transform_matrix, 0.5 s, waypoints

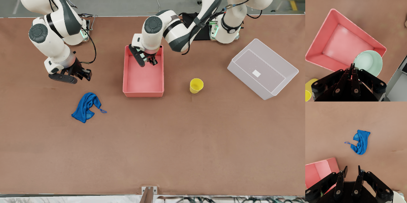R 410 -329 212, 2 8 -100, -24 -97 -9, 42. L 278 5 168, -17 -10 -98, -84 -51 19, 3. Camera 834 43 1081, -32 -2 -95, 0 100 -2
right matrix: 0.971 -0.239 0.019 0.410 -0.239 -0.967 0.083 -0.329 -0.001 -0.085 -0.996 0.212; gripper: 0.042
left matrix: 0.522 -0.836 -0.167 0.278 -0.853 -0.513 -0.097 0.005 -0.004 0.193 -0.981 0.168; gripper: 0.003

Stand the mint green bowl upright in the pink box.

right matrix: 0.971 -0.240 0.018 0.409 -0.241 -0.967 0.081 -0.329 -0.002 -0.082 -0.997 0.213
left matrix: 0.525 -0.835 -0.167 0.273 -0.851 -0.514 -0.106 -0.005 0.003 0.198 -0.980 0.110; gripper: 0.000
